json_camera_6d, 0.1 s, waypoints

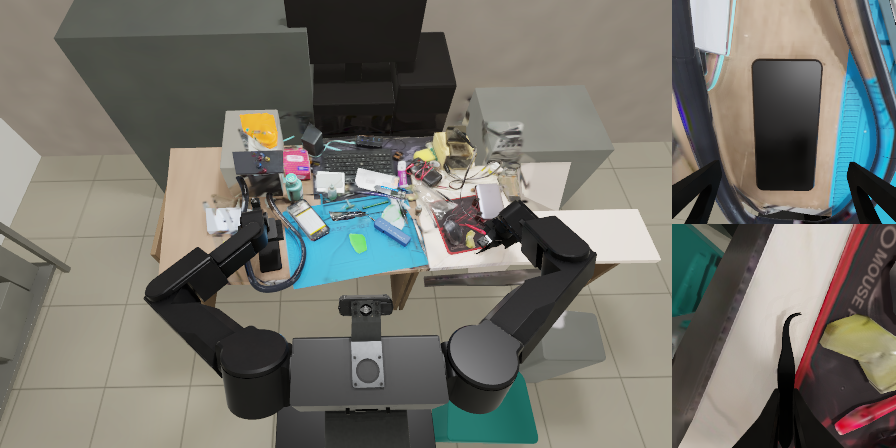R 515 71 1307, -14 55 82, -51 -75 42, 9. L -233 48 1264, -1 34 94, 98 -17 7, 88. Camera 1207, -2 -49 -87
{"right": {"position": [0.515, 0.071, 1.307], "rotation": [-0.848, 0.362, -0.387, -0.511, -0.751, 0.418], "gripper": 0.009}, "left": {"position": [-0.233, 0.048, 1.264], "rotation": [-0.188, -0.925, 0.330, 0.982, -0.173, 0.073], "gripper": 0.088}}

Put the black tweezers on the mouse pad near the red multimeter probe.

{"right": {"position": [0.516, 0.077, 1.311], "rotation": [-0.855, 0.356, -0.377, -0.504, -0.743, 0.441], "gripper": 0.000}, "left": {"position": [-0.233, 0.049, 1.265], "rotation": [-0.178, -0.929, 0.326, 0.984, -0.164, 0.069], "gripper": 0.088}}
